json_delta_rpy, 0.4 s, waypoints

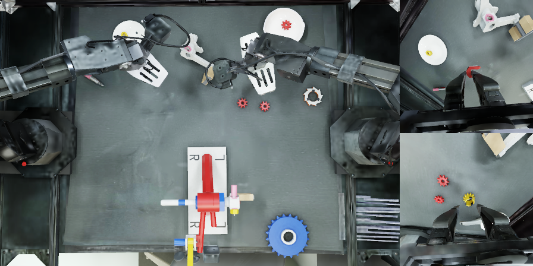R 193 -154 57, 3 -8 -100, 96 28 0, 42. L 198 153 81, 17 -4 -98, -59 -80 -7, 11. Camera -21 -3 832, 6 1 -100, 0 -100 -1

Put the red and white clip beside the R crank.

{"right": {"position": {"x": -16.2, "y": 41.2, "z": 87.7}, "rotation": {"roll": 12.7, "pitch": 22.6, "yaw": -0.2}, "grip": 0.81}, "left": {"position": {"x": -45.5, "y": -41.7, "z": 63.0}, "rotation": {"roll": -4.2, "pitch": -28.8, "yaw": -7.4}, "grip": 0.10}}
